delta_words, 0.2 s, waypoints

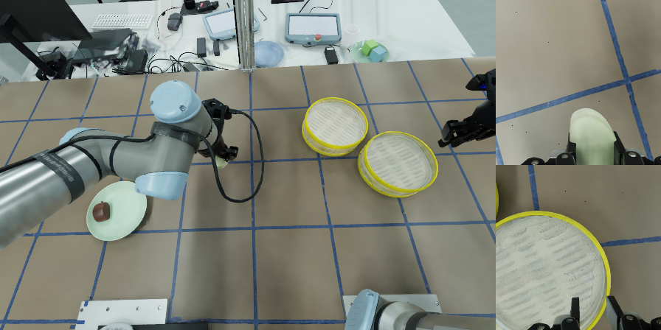R 543 531 299, 0 100 2, 100 0 -5, 30. L -109 564 284, 8 98 16, 97 -4 -25, 33. Camera 693, -4 91 41, 100 5 0

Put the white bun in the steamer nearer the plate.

R right 34 down 40 near 3 tipaway 0 close 1 L right 115 up 3 away 43 tipaway 3 cw 9 tipright 1 close 33
